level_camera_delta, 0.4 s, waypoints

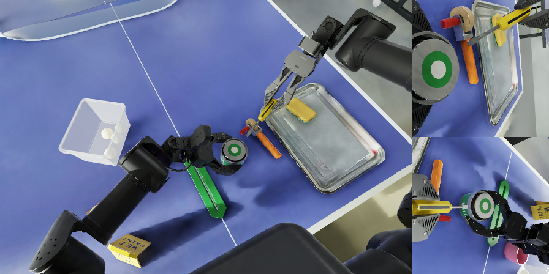R 211 616 412, -46 74 -49, -73 0 68, 22. L 108 730 287, 85 50 17, 19 0 -98, 89. Camera 756, 0 90 43, 100 0 0

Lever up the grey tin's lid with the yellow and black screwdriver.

R573504467499542510485 L500500500500500500485
